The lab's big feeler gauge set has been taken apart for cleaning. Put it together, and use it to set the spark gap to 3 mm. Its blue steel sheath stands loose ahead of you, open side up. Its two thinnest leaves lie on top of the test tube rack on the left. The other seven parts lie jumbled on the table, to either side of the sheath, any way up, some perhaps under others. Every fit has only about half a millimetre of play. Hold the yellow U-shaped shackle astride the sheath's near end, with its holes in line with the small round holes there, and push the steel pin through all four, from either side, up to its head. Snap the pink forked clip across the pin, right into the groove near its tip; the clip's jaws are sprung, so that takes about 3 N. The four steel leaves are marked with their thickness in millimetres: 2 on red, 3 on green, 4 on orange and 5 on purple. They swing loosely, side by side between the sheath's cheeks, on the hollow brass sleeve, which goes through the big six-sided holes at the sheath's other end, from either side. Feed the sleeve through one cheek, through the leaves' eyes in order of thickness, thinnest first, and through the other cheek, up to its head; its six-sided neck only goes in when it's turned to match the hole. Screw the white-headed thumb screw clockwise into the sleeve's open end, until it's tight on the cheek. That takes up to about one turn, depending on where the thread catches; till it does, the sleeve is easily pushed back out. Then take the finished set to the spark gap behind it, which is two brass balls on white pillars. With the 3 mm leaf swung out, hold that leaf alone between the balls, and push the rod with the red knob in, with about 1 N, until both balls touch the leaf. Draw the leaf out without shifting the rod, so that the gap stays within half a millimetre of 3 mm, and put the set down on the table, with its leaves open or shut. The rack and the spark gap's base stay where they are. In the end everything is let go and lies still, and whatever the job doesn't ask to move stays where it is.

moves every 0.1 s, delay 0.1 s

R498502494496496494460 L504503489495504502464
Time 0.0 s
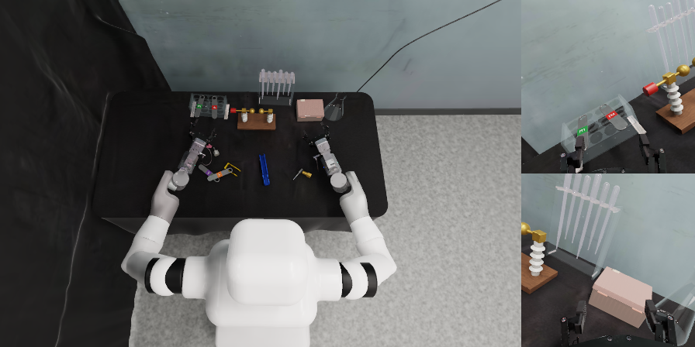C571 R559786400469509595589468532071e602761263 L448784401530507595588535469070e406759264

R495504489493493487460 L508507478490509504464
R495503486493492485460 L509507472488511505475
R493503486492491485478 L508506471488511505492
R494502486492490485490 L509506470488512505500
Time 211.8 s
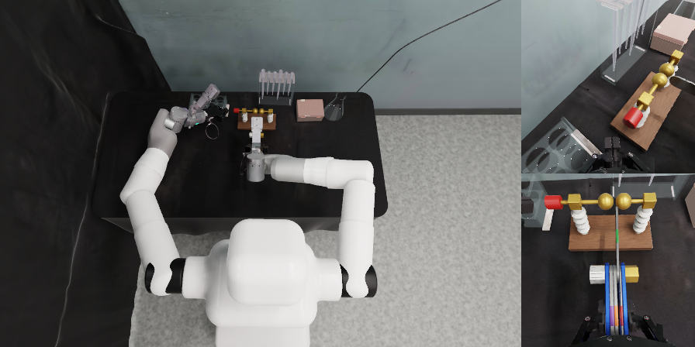C571 R501786380501575567600500498024e574712321 L469788421564557551562500422001e414726312

R500499493
R501500493
R502500497
R502500500
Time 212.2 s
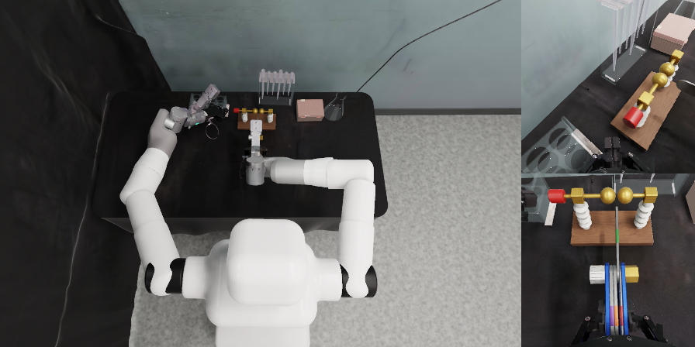C571 R500786378501575567600500499024e574711321 L469788421564557551562500422001e413726312

R503500501
R503500501
R503500501
hold
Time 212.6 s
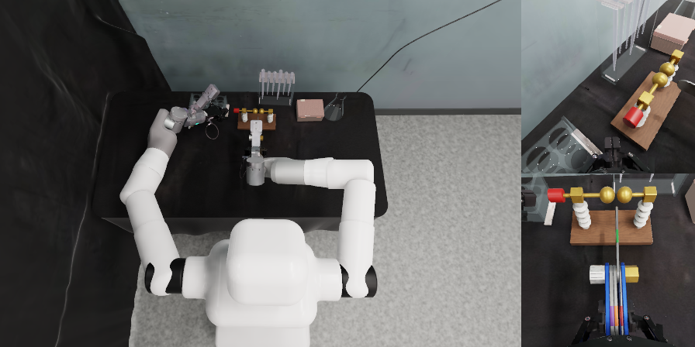C571 R500786378501575567600500498024e574711321 L469788421564557551562500422001e413726312

hold
hold
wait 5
R506505489500497500490 L493494492
R512509478500493500490 L486488484
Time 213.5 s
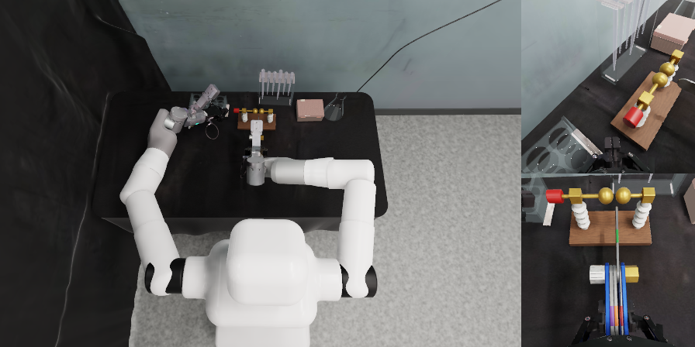C571 R501786377501574567600500499024e575711320 L469788420564557551562500422001e412725311

R515512473499491500490 L480483479
R514511474499492500490 L480481477
R512509477500493500490 L482482479
R513510475500492500490e518490495 L484484481
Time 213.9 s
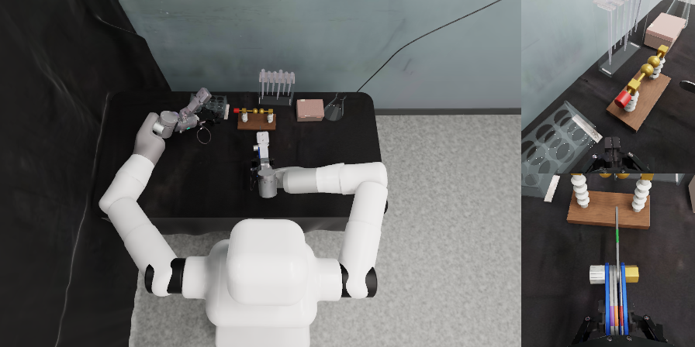C571 R507790367494574567599500510024e584711318 L461782412564558551562500422001e400723304

R515512472500491500490e520489493 L485485482
R513508480500493500490 L490489488
R508511492499494500490 L496495496
R504514501500494500490 L501497500
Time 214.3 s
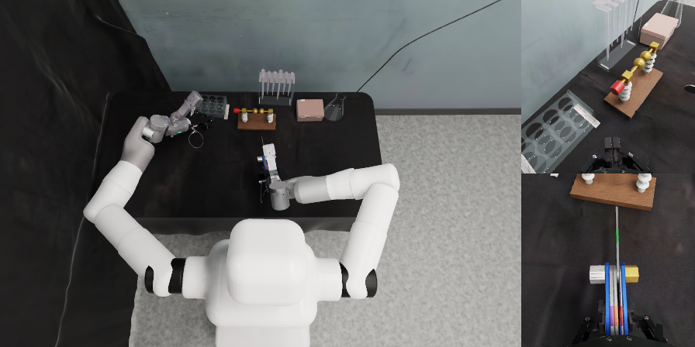C571 R511794359486574565598500521024e591709316 L456778406564558551562500422001e393720298

R501515512500497500490 L501498501
R497513520 L501498501
R496507515 L501498500
R498510509 L501498500
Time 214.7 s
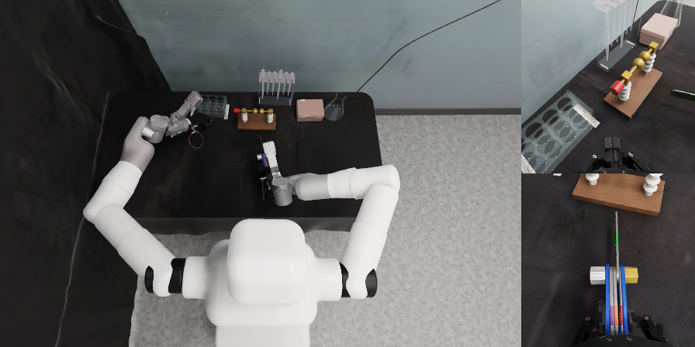C571 R511798364483573566597500525024e591710316 L456778406564558551562500422002e392720298

R497513508
R498514507
R497511505
R497508504
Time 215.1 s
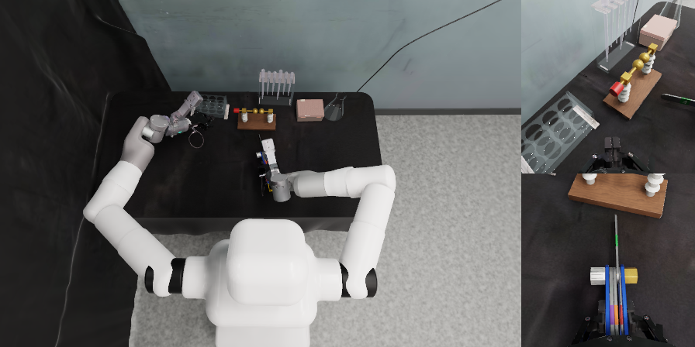C571 R510802368483574565597500525024e589712316 L456777406564557551562500422002e392720298

R498508501
R498509500
R498509501
R498508501
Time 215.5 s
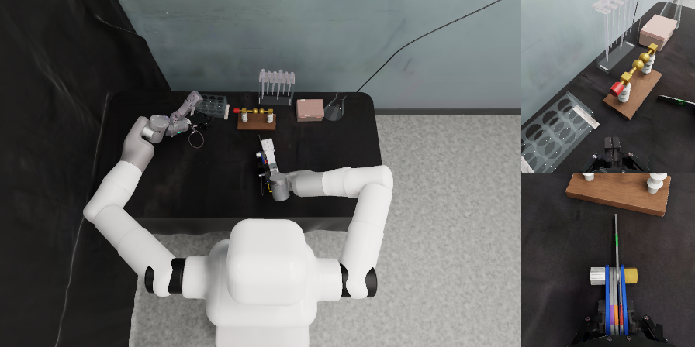C571 R510805369483574565597500525024e587713317 L456777406564557551562500422002e392720298

R498506500
R498504499
R499503498
R499503498
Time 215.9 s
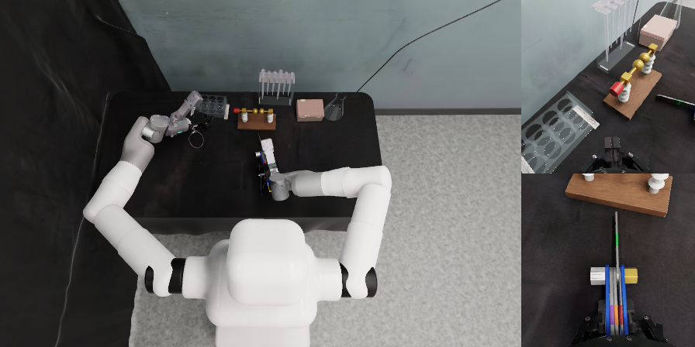C571 R510806370483574566597500525024e587714317 L456777406564557551562500422002e392720298

R499503498
R499503498
R500503498
R500502498
R500502498
R500502498
R500502498
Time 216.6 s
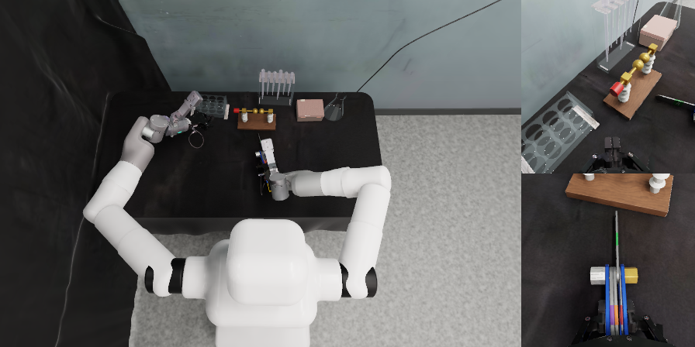C571 R510806370483574565597500525024e587714317 L456777406564557551562500422002e392720298

R500503499
R500503499
R500503499
R500500500
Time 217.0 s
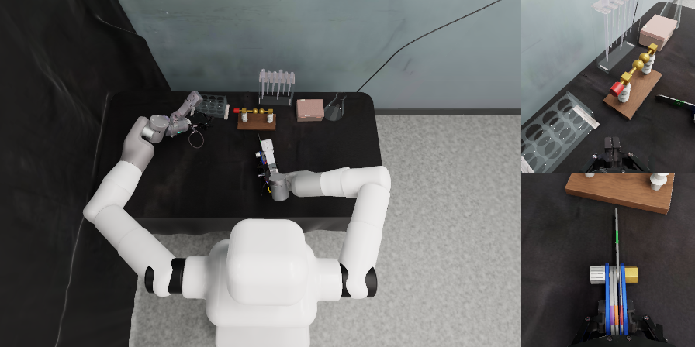C571 R510807369483574565597500525024e586715317 L456777406564557551562500422002e392720298

hold
R501499500
hold
R500499500500500500523
R500499500500500500523
R501499501500500500519
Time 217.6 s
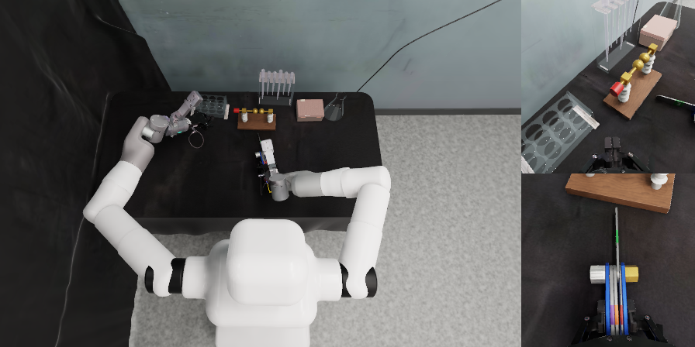C571 R509807369483574565597501525033e586715317 L456777406564557551562500422002e392720298

R501499502500500500505
R501499502
R501499502
hold
R501487501
R501475500
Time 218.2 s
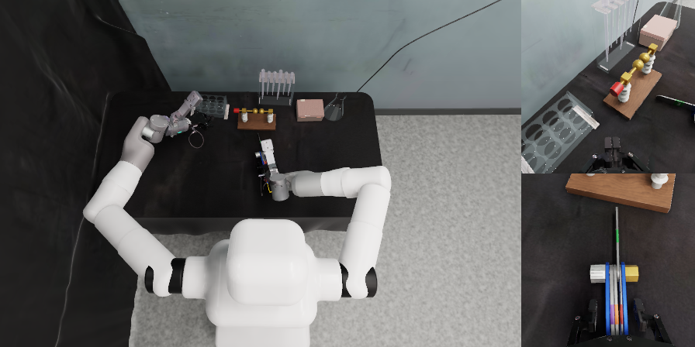C571 R510806369483575564597500525045e588713316 L456777406564557551562500422002e392720298

R504468499
R509468497
R514470495
R517472494
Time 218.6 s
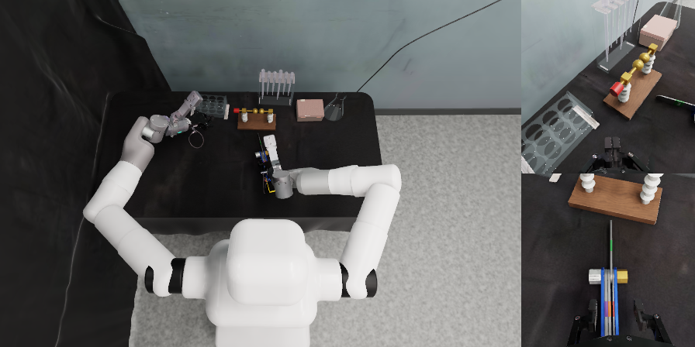C571 R512795368483575564597501525045e592708315 L456777406564557551562500422002e392720298

R511484496e515496492
R503494500e506503497
hold
hold
